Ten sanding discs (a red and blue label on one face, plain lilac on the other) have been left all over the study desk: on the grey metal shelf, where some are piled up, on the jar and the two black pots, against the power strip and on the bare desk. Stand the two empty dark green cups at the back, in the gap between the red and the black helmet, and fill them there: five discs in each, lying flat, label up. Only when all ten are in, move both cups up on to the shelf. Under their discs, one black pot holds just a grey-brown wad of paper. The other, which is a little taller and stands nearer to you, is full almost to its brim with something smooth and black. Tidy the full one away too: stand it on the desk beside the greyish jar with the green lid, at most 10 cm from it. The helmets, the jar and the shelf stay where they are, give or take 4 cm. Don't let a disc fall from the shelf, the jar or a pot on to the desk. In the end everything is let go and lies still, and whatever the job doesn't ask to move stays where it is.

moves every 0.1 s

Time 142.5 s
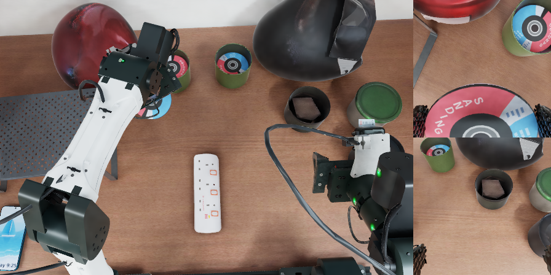C569 R560657301496564576600500506091 L464678348486590542588491548089

L560520535509543513490
L561529536508543513490
L563536536507543512490
L565538536507544510490
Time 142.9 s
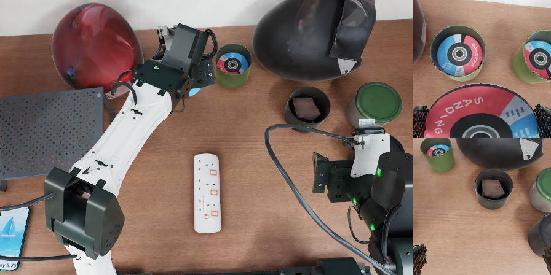C569 R560657301496564576600500506091 L485679363501578563600494506089

L566537533506543507490
L567534533506543505490
L558525528505537502490
L548517522505530500490
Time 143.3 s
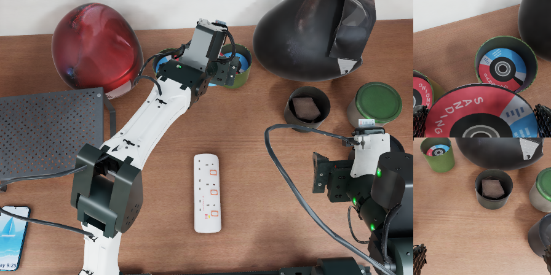C569 R560657301496564576600500506091 L501686373521572566595500470089

L533513512502521499490
L522511506500513499490
L515512503499508499490
L513512503498506499490
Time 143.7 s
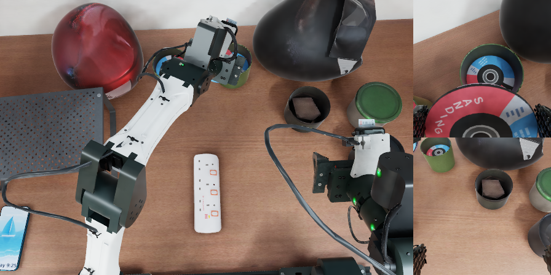C569 R560657301496564576600500506091 L505686375527570565592502460089

L512513503498505498490
L512513503498505498490
L509513501498503499490
L506508501
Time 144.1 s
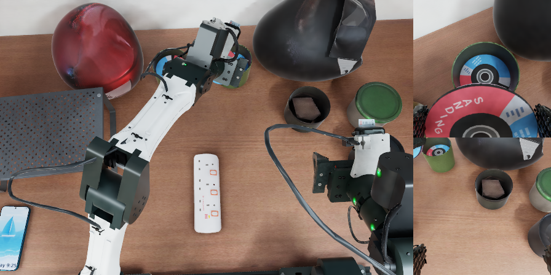C569 R560657301496564576600500506091 L508689375530571563590500457089

L503501501
L501497502
L500497502
L499499501
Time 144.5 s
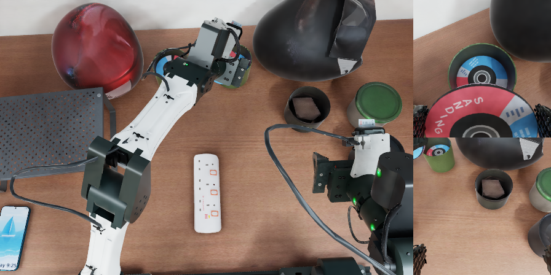C569 R560657301496564576600500506091 L508689375531571563590500456089

hold
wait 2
L504502510501500499490
L509503520503500499490
L513505528504500498490
